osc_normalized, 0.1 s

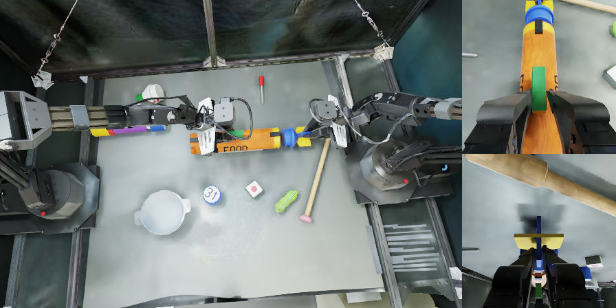R 124 -262 52, 2 67 -74, -100 1 -1, 6. L 128 -35 91, 1 -70 -72, -100 2 -3, 16. Camera -181 -17 835, 32 -1 -95, -9 -100 -1

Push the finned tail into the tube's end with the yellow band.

[0.002, 0.009, 0.002, 0.000, 0.000, 0.000, 1.00, 0.000, 0.000, 0.000, 0.000, 0.000, 0.000, 1.00]
